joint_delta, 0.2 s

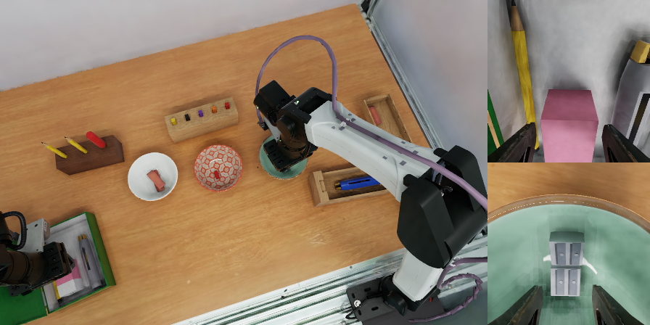R joints 22 115 86 -61 0 9, 350 -168 51, 0 1 -100, 22 -98 -1, 38. L joints 16 94 58 -55 0 7, 259 380 46, -2 0 -100, 15 -99 0, 49. Camera 153 -3 759, 29 -9 -95, -29 -96 0

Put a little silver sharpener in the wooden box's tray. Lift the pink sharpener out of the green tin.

R505510477521503510499 L503519488536499511501
